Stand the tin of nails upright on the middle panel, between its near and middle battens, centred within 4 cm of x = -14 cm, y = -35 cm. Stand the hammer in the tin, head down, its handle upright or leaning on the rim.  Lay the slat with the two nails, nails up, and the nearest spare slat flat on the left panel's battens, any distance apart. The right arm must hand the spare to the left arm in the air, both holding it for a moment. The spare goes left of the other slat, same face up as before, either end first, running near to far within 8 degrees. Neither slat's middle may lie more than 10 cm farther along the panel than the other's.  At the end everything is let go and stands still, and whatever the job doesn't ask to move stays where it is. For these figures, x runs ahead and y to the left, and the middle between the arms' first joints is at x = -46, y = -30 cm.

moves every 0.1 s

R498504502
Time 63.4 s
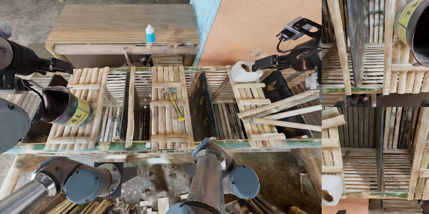C566 R590588327498588548400500496087 L407591323497588547400498497088

R491515506499498501500
R481533512497497501500
R466554517496495501500
R449575520494493501500
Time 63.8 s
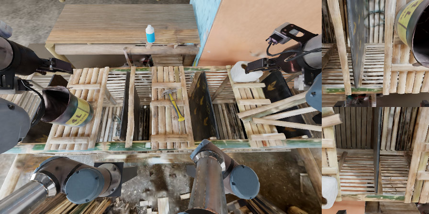C566 R586595329496588547400499493087 L407591323497588547400498497088

R431595519493491501500
R414610512492490501500
R429589507494492501500
R419595495494491500500
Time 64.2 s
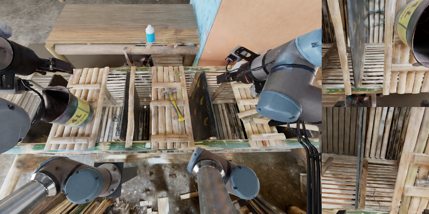C566 R569618333492591541401498486087 L407591323497588547400498497088

R413599482494491499500
R430579482496493499500
R423585469496492498500
R423586458496492498500
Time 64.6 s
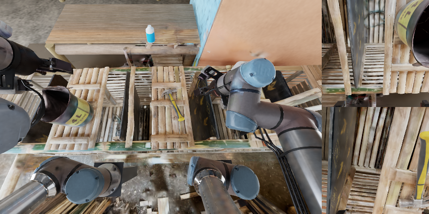C566 R551639329490593536402498479087 L407591323497588547400498497088

R422587446496492497500
R440568455497493498500
R448561452498494498500
R459550455499495498500
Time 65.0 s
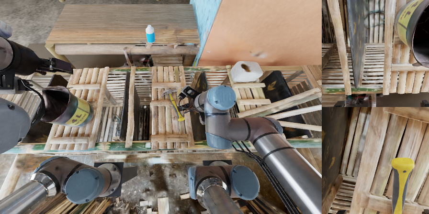C566 R535657317490594533404499473087 L407591323497588547400498497088

R469539462499496498500
R479527473
R488516483
R494509491
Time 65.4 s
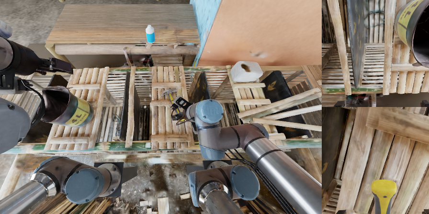C566 R529665310490594532404500471087 L407591323497588547400498497088

R497505495
R499502498
hold
hold
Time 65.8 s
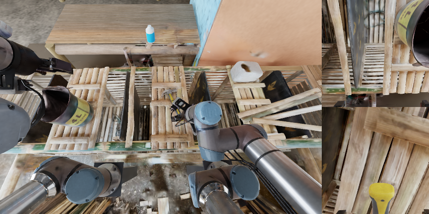C566 R528665309490594532404500471087 L407591323497588547400498497088

hold
hold
R499506502500500500469
R499511504500500500469
R498516506500500500469
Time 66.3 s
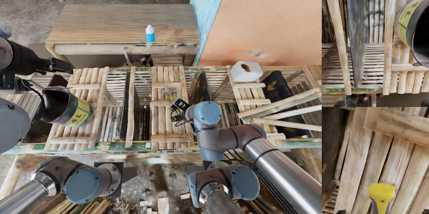C566 R528667310490594532404500471083 L407591323497588547400498497088

R498514506
R498516506500500501479
R498517507500500501494
R498520508
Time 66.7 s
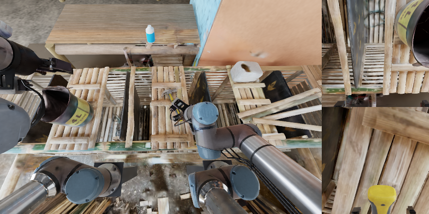C566 R528670311490594532404500471056 L407591323497588547400498497088

R499516506
R498517507
R498517507
R498519508
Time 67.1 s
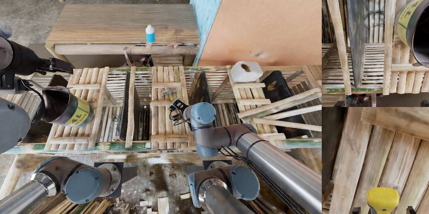C566 R527675313490594532404500471056 L407591323497588547400498497088

R498516506
R498514505
R498513504
R499510504
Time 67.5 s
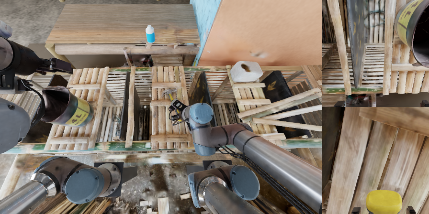C566 R527678314490594532404500471056 L407591323497588547400498497088

R499508503
R500505502500500500460
R500503501500500500460
R500502501500500500460
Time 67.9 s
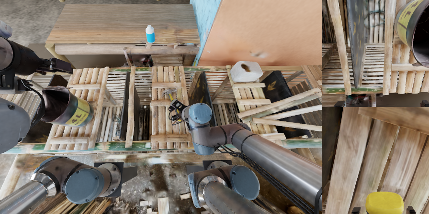C566 R527680315490594532404500471052 L407591323497588547400498497088

hold
R500500501500500500460
R500499500500500500461
R500498500500500500461
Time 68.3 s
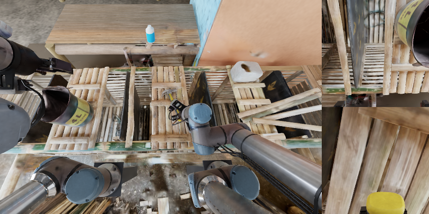C566 R527680315490594532404500471039 L407591323497588547400498497088

R500498500500500500461
R499489502499500499490
R499480504497500499490
R497461509493500497490
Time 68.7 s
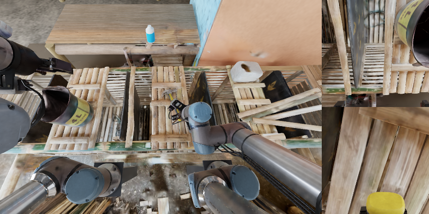C566 R526678315490595531404500471039 L407591323497588547400498497087

R496446513489500496490
R494433521483500495490
R492425528478500493490
R489423537474500492490
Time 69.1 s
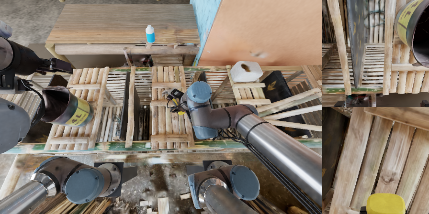C566 R525667319493598521404500471039 L407591323497588547400498497087

R487425543472500492490
R485429550471501491490
R483433555470501492490
R481436560471505492490
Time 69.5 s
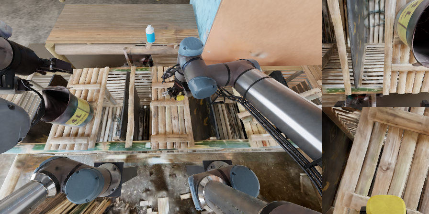C566 R521647332501600494404500471038 L407591323497588547400498497087

R485452547478505494490
R485453549479508495490
R492452546481513496490
R498447547482518497490
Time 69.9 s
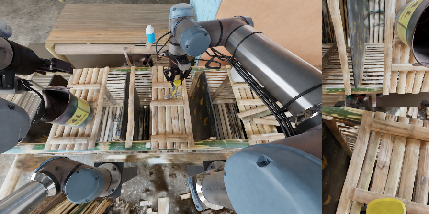C566 R518636344505597475403500478038 L407591323497588547400498497087

R515446538485523499490
R531446527489527500490
R545448517492530501490
R554450510494531502490
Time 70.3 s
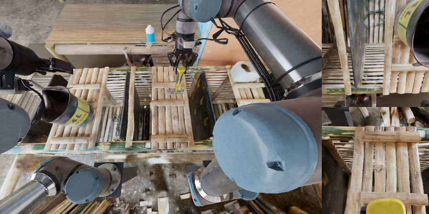C566 R524623351500594465400499499038 L407591323497588547400498497087

R558451506495532502490
R560450504496533503490
R561449504497533503490
R561450503497533503490
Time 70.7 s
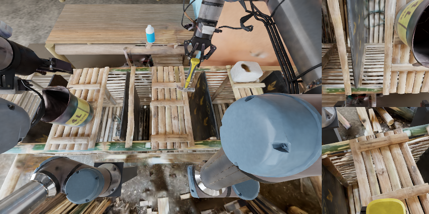C566 R538612353488592462403498526038 L407591323497588547400498497087

R562450503497533502490
R562450503497532502490
R562450503497532502490
R562450503497532502490
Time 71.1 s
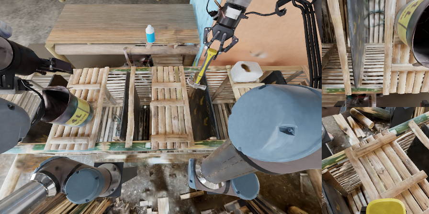C566 R553600354476591465414497551038 L407591323497588547400498497087

R562450503497533502490
R562450503497533502490
R562450503497533502490
R562451503497533503490
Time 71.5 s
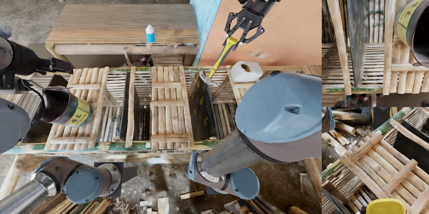C566 R566590355467589469428497570038 L407591323497588547400498497087

R562452504497533503490
R562452504497532503490
R559453503497531502490
R557455503497530502490
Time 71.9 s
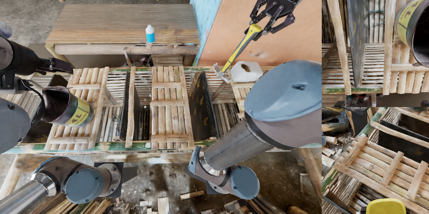C566 R583577357457588478452498588038 L407591323497588547400498497087

R547462502497525502490
R539469502498521502490
R526479501498514501490
R516487501499509501490
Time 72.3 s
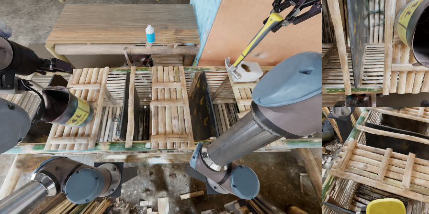C566 R592570357453587485469500595038 L407591323497588547400498497087

R509493500500505500490
R504496500
R502498500
R501498500
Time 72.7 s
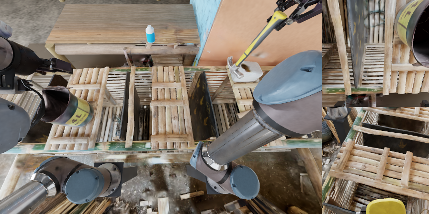C566 R594569357452587486472500596038 L407591323497588547400498497087

R500498500
R500498500
hold
hold
hold
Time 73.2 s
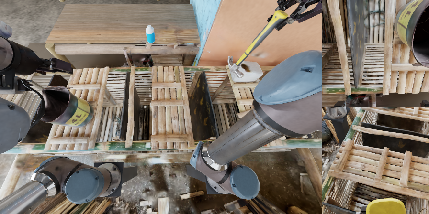C566 R594568357452587486472500596038 L407591323497588547400498497087

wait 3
L494512501496500501500
L478542502487501504500
L457580498474502506500
L438613489463504506500
L446597488468503504500
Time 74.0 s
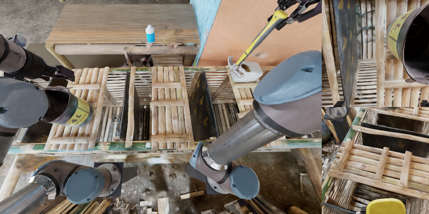C566 R594568357452587487472500596038 L401602324494594535400494499087

L444600478467503501500
L454582476473502498500
L467559480480501498500
L479538486487501498500
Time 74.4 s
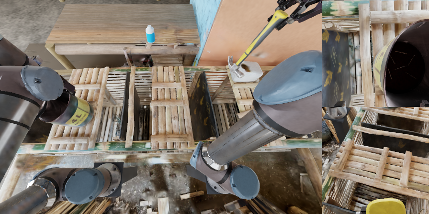C566 R594568357452587486472500596038 L387626319494599508400493503087

L489521491493501498500
L495511495496500499500
L497506497
L499503499
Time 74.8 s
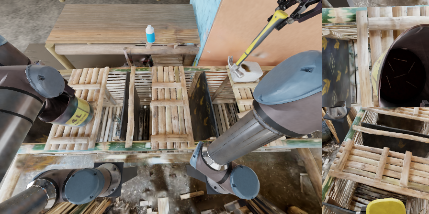C566 R594568357452587486472500596038 L385630317495600504400495503087

L499502499
hold
hold
hold
hold
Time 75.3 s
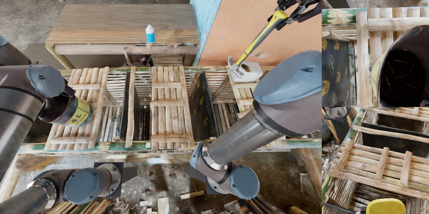C566 R594568357452587486472500596038 L385630317495600503400495503087

L501505500501501500460
L501511500501501500460
L501515501501501500460
L501519501
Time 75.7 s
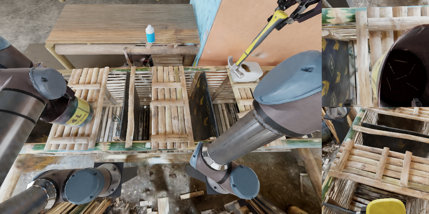C566 R594568357452587486472500596038 L385632317495600503400495504063

L501521501501501500468
L501521501501501500485
L501522501501501500492
L501523500500501500492
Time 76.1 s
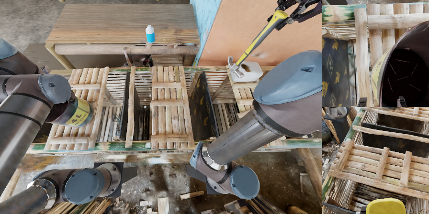C566 R594568357452587486472500596038 L385637317495600504400495504039

L501522500
L501520500
L501517501
L500513501
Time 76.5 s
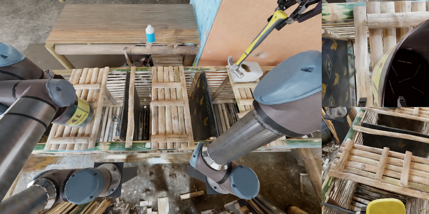C566 R594568357452587486472500596038 L385642317495600504400495505039

L500510501
L500506501501500500460
L500504501501500500460
L500502500501500500460
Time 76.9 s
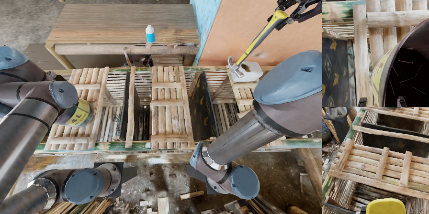C566 R594568357452587486472500596038 L385644317495600504400495505031

hold
L500500500500500500477
L500499500500500500493
L500498500500500500495
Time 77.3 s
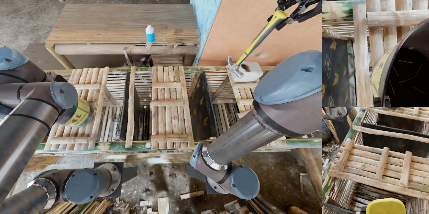C566 R594568357452587486472500596038 L385644317495600504400495505005

L500497500500500500495
L500495500500500500495
L500492501
L500484502
L500476502
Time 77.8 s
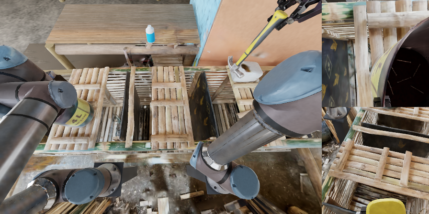C566 R594568357452587486472500596038 L385644316495600504400495505005

L500469502
L500464501
L500468501
L500473501
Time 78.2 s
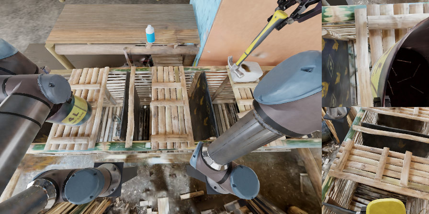C566 R594568357452587486472500596038 L385636317495600504400495505005

L500481501
L500488501
L500492501
L500495501
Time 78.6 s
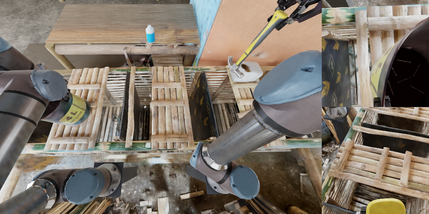C566 R594568357452587486472500596038 L385632316495600504400495505005

L500497501
L500498501
hold
hold
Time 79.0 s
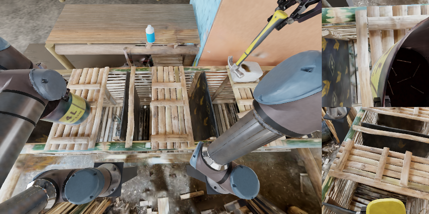C566 R594568357452587486472500596038 L386632317495600504400495505005

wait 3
L504500504
L515499512
L533498525499500499495
L557497539
L584497551498500497495
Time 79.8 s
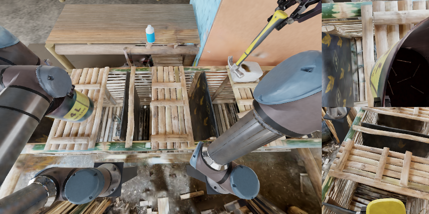C566 R594568357452587486472500596038 L392631322495600504400495505005

L612497558497500497495
L595498546497500497495
L616499544497500498495
L637500537496500498495
